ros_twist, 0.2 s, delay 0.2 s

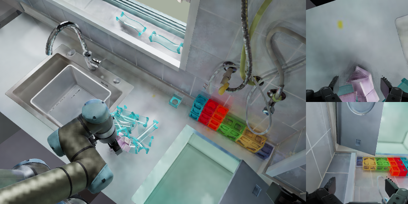R 377 -285 628, 48 -3 -87, 1 100 -3, 88. L 310 257 252, 0 0 -100, 32 95 0, 75. Camera 166 -47 1156, 39 27 -88, 56 -83 0

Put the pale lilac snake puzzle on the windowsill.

right_twist: {linear: {x: 0.000, y: 0.000, z: 0.000}, angular: {x: 0.00, y: 0.00, z: 0.00}}
right_gripper: {position: 0.088}
left_twist: {linear: {x: 0.001, y: 0.000, z: -0.009}, angular: {x: 0.00, y: 0.00, z: 0.00}}
left_gripper: {position: 0.075}
